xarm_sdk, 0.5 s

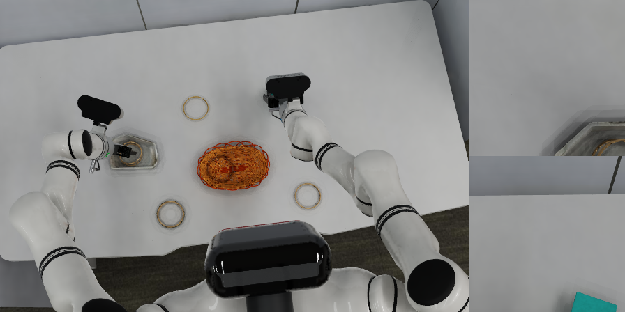R 533 -137 37, 63 -1 -77, -1 -100 0, 61. L 439 289 30, 25 -11 -96, -39 -92 0, 2. Camera 17 49 1366, 27 -3 -96, -12 -99 0
right.set_servo_cartesian([532.6, -136.5, 37.4, 179.9, -39.4, -0.4])
right.set_gripper_position(839)
left.set_servo_cartesian([438.9, 289.3, 30.0, 179.9, -15.6, -23.2])
left.set_gripper_position(28)

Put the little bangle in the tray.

right.set_servo_cartesian([532.9, -135.3, 36.0, 180.1, -39.4, -0.4])
right.set_gripper_position(850)
left.set_servo_cartesian([439.8, 288.7, 24.6, 179.8, -15.8, -23.1])
left.set_gripper_position(0)
